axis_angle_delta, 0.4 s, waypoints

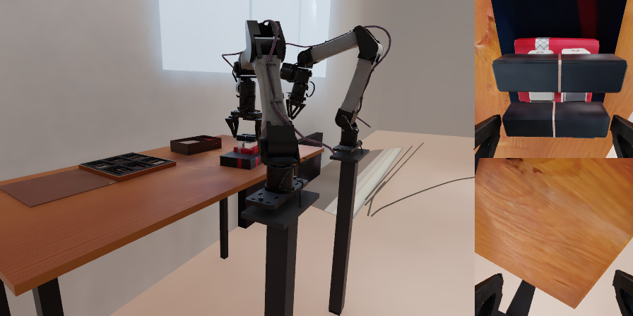R 246 -297 151, 20 14 -97, 52 -85 -1, 89. L 287 6 101, 3 0 -100, -99 -10 -3, 89. Camera -290 914 287, 54 -80 -24, -83 -56 0

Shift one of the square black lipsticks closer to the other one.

right position: 0.3 2.3 0.1; rotation: -0.21 0.16 0.96 1.9; gripper: 8.9
left position: -0.3 3.2 5.0; rotation: -0.25 -0.12 0.96 6.3; gripper: 8.9
